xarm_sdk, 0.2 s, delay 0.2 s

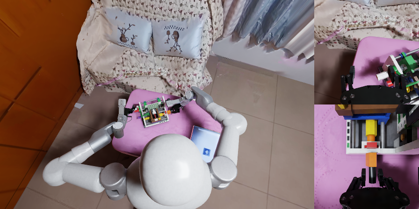R 466 -105 67, -11 50 -86, 98 20 0, 25. L 468 230 219, 81 -11 -57, -14 -99 -1, 69. Camera 46 33 1262, 37 -1 -93, -7 -100 -2
right.set_servo_cartesian([466.1, -105.0, 66.7, -179.7, -30.5, 101.7])
right.set_gripper_position(310)
left.set_servo_cartesian([468.5, 230.4, 219.1, -179.1, -55.1, -8.6])
left.set_gripper_position(842)

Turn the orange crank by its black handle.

right.set_servo_cartesian([468.7, -113.7, 77.4, -179.7, -30.2, 101.5])
right.set_gripper_position(314)
left.set_servo_cartesian([468.5, 230.5, 219.1, -179.1, -55.0, -8.7])
left.set_gripper_position(847)
